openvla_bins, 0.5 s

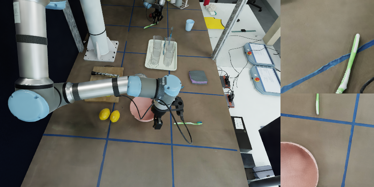R 70 132 842, -13 53 84, 5 85 -53, 88. L 157 -736 1686, -24 81 54, -84 -45 30, 28. Camera 985, 1 -57 -82

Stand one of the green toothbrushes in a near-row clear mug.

128 128 128 128 128 128 255 128 128 129 128 128 128 0
